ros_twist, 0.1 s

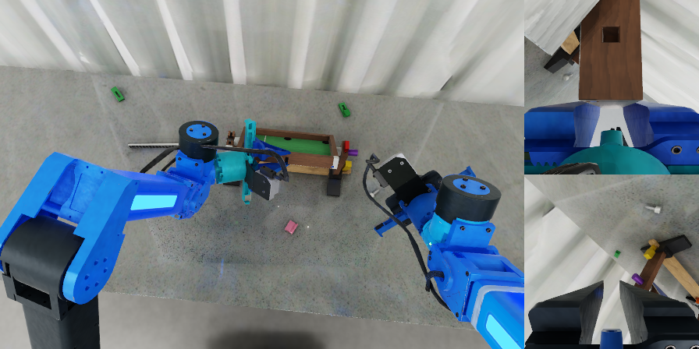R 369 -254 184, 77 -1 -64, -43 73 -52, 18. L 425 -33 144, 32 -90 -30, 60 -5 80, 24. Camera 138 -2 750, 38 2 -92, 4 -100 0

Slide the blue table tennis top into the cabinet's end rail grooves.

right_twist: {linear: {x: 0.000, y: 0.000, z: 0.000}, angular: {x: 0.00, y: 0.00, z: 0.00}}
right_gripper: {position: 0.018}
left_twist: {linear: {x: 0.000, y: 0.000, z: 0.000}, angular: {x: 0.00, y: 0.03, z: 0.00}}
left_gripper: {position: 0.013}
